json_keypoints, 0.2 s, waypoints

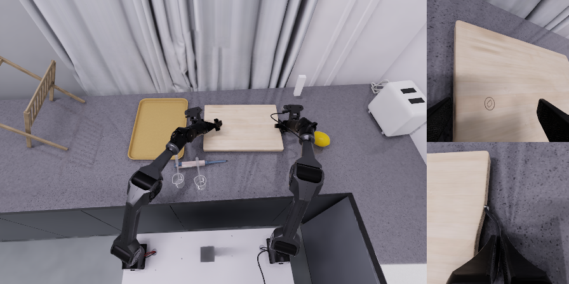R 541 -404 20, 59 11 -80, 1 -99 -13, 6. L 546 -42 50, 62 -49 -61, -20 -85 48, 100. Camera -100 -40 950, 52 -1 -86, -4 -100 -1
{"right": {"points": [471.1, -417.7, 116.3, 541.2, -390.9, 21.7, 541.6, -417.1, 18.3]}, "left": {"points": [471.2, 17.5, 123.0, 533.7, -92.8, 79.2, 558.1, 9.2, 21.2]}}

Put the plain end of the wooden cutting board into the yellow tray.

{"right": {"points": [472.2, -395.4, 118.5, 537.7, -360.9, 23.5, 539.2, -380.5, 19.5]}, "left": {"points": [461.0, 4.5, 147.8, 523.7, -108.9, 113.1, 553.0, -10.5, 51.4]}}
